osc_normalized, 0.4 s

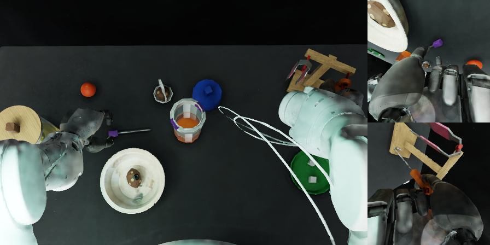R 524 -379 152, 65 -14 -75, 49 83 27, 12, tips -47 -82 195, -47 -105 196, -26 -72 102, -8 -80 92, 10 -87 83. L 450 216 54, 4 -25 -97, 99 15 0, 31, tips -45 77 193, -44 116 193, -23 77 100, -6 82 91, 13 89 80. Camera 243 18 951, 24 -1 -97, -3 -100 0

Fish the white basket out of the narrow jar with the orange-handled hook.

[0.017, -0.009, -0.017, 0.000, 0.000, 0.000, 1.00, 0.000, 0.000, 0.000, 0.000, 0.000, 0.000, 0.000, 0.000, 0.000, 0.000, 0.000, 0.000, 0.000, 0.000, 0.000, 0.000, 0.000, 0.000, 0.000, 0.000, 0.000, 0.33, 0.000, 0.000, 0.000, 0.000, 0.000, 0.000, 0.000, 0.000, 0.000, 0.000, 0.000, 0.000, 0.000, 0.000, 0.000]
